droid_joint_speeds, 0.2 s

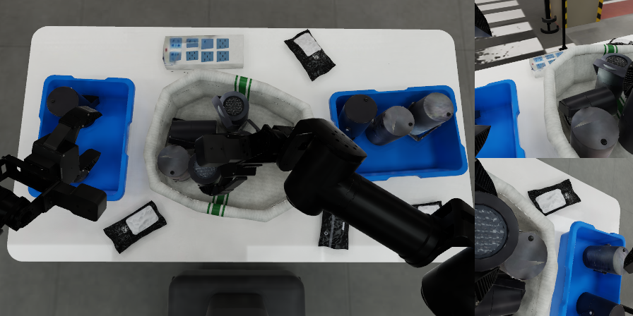R joints -47 -25 66 -95 -10 37 55, 399 81 150, -12 65 -75, 99 17 -1, 76. L joints -19 83 -44 -124 -18 17 -22, 470 279 223, 66 -31 -68, -63 27 -73, 94. Camera 300 8 874, 17 -1 -99, 1 -100 1

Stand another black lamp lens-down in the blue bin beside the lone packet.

[0.00, -0.21, -0.41, -0.47, -0.36, 0.14, 0.04, 0.63, 0.00, 0.00, 0.00, 0.00, 0.00, 0.00, 0.00, 0.00]
